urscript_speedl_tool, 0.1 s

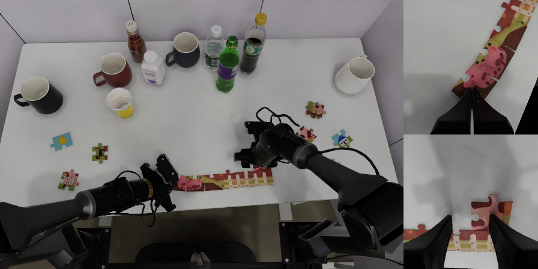R 170 831 223, -6 100 0, 100 6 5, 49. L -72 834 161, 44 85 28, 57 -2 -82, 0. Camera 848, 2 94 35, 100 -2 0

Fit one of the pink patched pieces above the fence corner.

speedl(in_tool([0.046, 0.079, -0.042, -0.02, 0.03, 0.40]), a=5) # right
rq_move(131) # right
speedl(in_tool([0.000, 0.000, 0.000, 0.00, 0.00, 0.00]), a=5) # left
rq_move(255) # left
